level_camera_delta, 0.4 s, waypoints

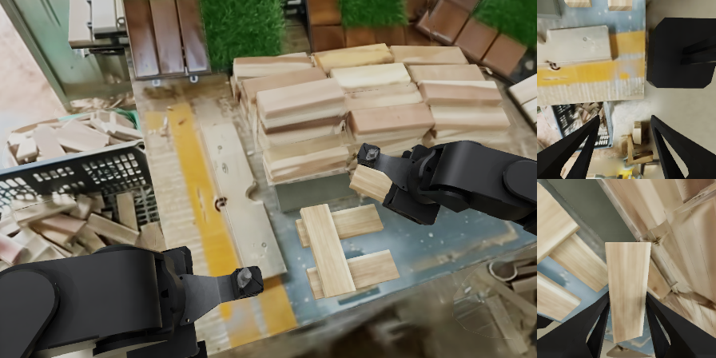R 275 517 250, -1 96 30, 40 -27 88, 48. L -47 468 51, 19 98 5, 24 0 -97, 72. Camera 583, 11 89 45, 99 -12 0

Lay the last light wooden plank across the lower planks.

R484510469498532502486 L500500500500500500501
